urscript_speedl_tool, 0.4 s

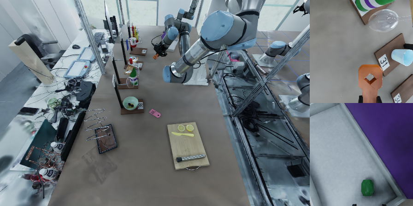R 271 929 1839, -25 94 -24, -67 1 74, 38. L 43 722 1090, -32 85 42, -73 -50 47, 22. Camera 996, 2 80 59, 100 -2 0

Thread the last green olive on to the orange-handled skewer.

speedl(in_tool([0.024, 0.000, 0.048, -0.03, 0.01, 0.02]), a=5) # right
rq_move(145) # right
speedl(in_tool([0.000, 0.000, 0.000, 0.00, 0.00, 0.00]), a=5) # left
rq_move(255) # left
